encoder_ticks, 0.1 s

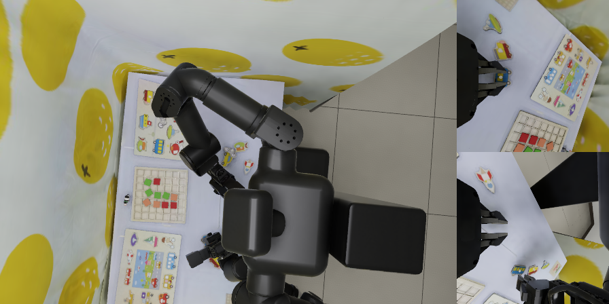R joints -99 -27 149 -134 -25 10 6, 108 -27 83, -36 48 -80, 64 75 17, 21. L joints 41 20 -16 -143 67 34 81, 177 178 55, 32 20 -93, 50 -87 -2, 22. Camera 129 -119 1473, 0 -5 -100, -100 -10 0
923,1738,3742,528,1758,2162,2122,21,2509,2277,1867,425,2812,2435,2971,22

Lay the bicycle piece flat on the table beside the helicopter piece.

925,1722,3776,484,1674,2217,1990,22,2509,2277,1867,425,2812,2435,2971,22
